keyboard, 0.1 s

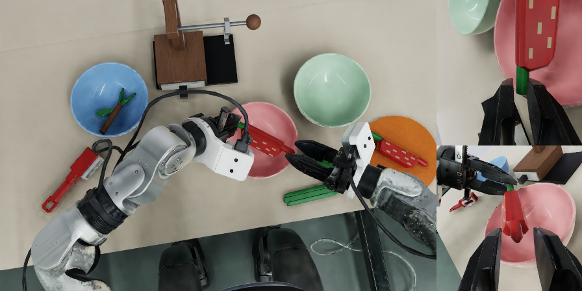R 124 722 124, -86 28 44, 52 53 67, 27. L 28 734 176, 60 68 41, -30 68 -67, 10. Camera 816, 0 98 19, 100 0 0

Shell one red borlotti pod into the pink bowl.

R> a1 f2 w1 q1 L> x10
